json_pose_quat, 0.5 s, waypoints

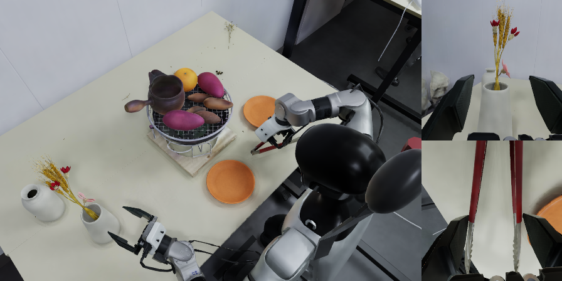R 245 -211 61, -2 -6 -100, 98 -22 0, 58. L 331 330 180, 88 37 31, 39 -92 0, 62. Camera 14 347 908, 38 -39 -84, -70 -71 1
{"right": {"position": [0.245, -0.211, 0.061], "rotation": [0.017, 0.780, 0.625, -0.025], "gripper": 0.058}, "left": {"position": [0.331, 0.330, 0.180], "rotation": [0.160, -0.577, -0.114, -0.793], "gripper": 0.062}}

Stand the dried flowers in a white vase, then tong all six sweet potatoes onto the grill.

{"right": {"position": [0.245, -0.212, 0.027], "rotation": [0.018, 0.782, 0.623, -0.025], "gripper": 0.055}, "left": {"rotation": [0.159, -0.577, -0.114, -0.793]}}
